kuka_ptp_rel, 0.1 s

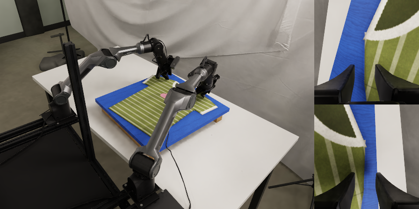R joints 21 145 -141 8 67 -71, 570 -131 108, 36 22 -91, 93 -16 33, 29. L joints -13 143 -138 1 67 58, 557 119 109, 39 -6 -92, -90 -24 -37, 28. Camera -402 -759 866, 57 57 -60, 71 -70 1

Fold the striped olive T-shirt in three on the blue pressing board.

R: PTP_REL {A1 -0.01, A2 0.19, A3 0.09, A4 0.02, A5 -0.25, A6 -0.04}
R: GRIP(28.4)
L: PTP_REL {A1 0.05, A2 0.16, A3 -0.09, A4 -0.07, A5 -0.33, A6 0.01}
L: GRIP(27.7)
